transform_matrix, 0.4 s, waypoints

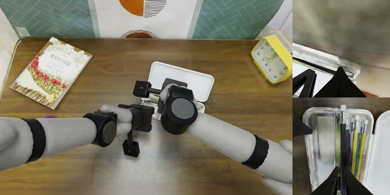R 455 55 37, 18 5 -98, 96 -24 16, 10. L 428 122 27, 44 -40 -80, 26 91 -32, 0. Camera 201 138 664, 40 -2 -92, 0 -100 3
right matrix: 0.229 0.957 0.180 0.455 0.969 -0.242 0.052 0.055 0.093 0.162 -0.982 0.037; gripper: 0.010
left matrix: -0.859 0.258 0.442 0.428 0.067 0.913 -0.403 0.122 -0.507 -0.317 -0.802 0.027; gripper: 0.000

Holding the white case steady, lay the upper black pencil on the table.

right matrix: 0.227 0.957 0.181 0.455 0.969 -0.241 0.055 0.057 0.096 0.163 -0.982 0.038
left matrix: -0.863 0.251 0.438 0.426 0.067 0.917 -0.394 0.124 -0.501 -0.311 -0.808 0.024
